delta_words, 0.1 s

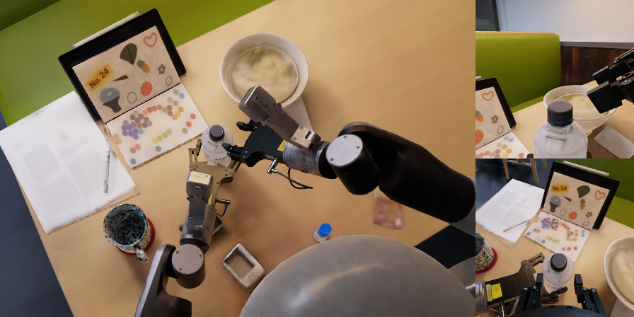R 0 892 366, -68 59 43, 53 -1 85, 42. L -43 1008 387, 18 18 97, 98 0 -18, 68. Camera 1114, 0 94 34, 100 0 0

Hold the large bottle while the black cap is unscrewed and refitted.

R right 0 tipaway 0 open 1 L right 1 up 1 away 3 tipaway 0 open 1
